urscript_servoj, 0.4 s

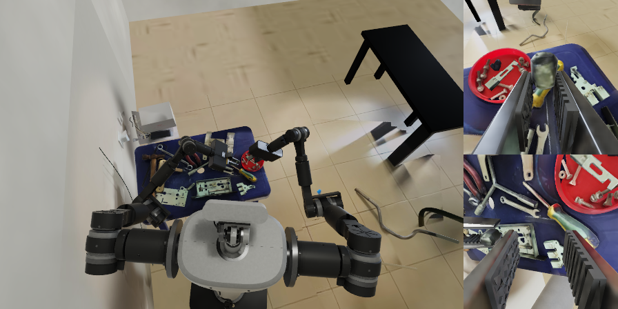R joints -56 91 76 -92 39 110 31, 518 -75 154, 3 51 -86, 2 -86 -51, 31. L joints -113 -93 129 -98 -51 77 42, 504 14 131, 0 -82 -58, -100 1 0, 15. Camera -171 3 1401, 49 2 -87, 7 -100 2
servoj([-0.9852, 1.5838, 1.3227, -1.6016, 0.6831, 1.9166, 0.5396]) # right
rq_move(155) # right
servoj([-1.9637, -1.6159, 2.2464, -1.7187, -0.8960, 1.3413, 0.7342]) # left
rq_move(206) # left

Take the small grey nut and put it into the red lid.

servoj([-0.9542, 1.6328, 1.2534, -1.5499, 0.7514, 1.8505, 0.6338]) # right
rq_move(153) # right
rq_move(224) # left
